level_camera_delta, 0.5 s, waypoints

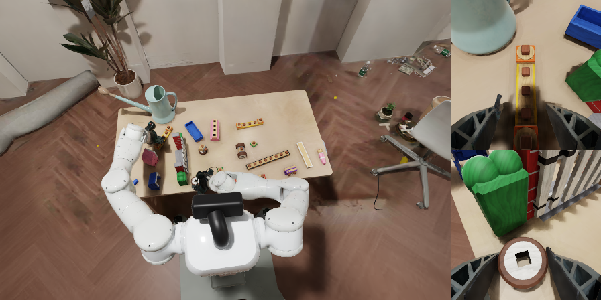R -175 1289 485, -64 71 30, 42 0 91, 51. L -399 1242 730, 22 86 45, 90 0 -43, 51. Camera 1304, -2 89 46, 100 2 0

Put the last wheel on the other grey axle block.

R543435539500513499460 L500500500500500500501
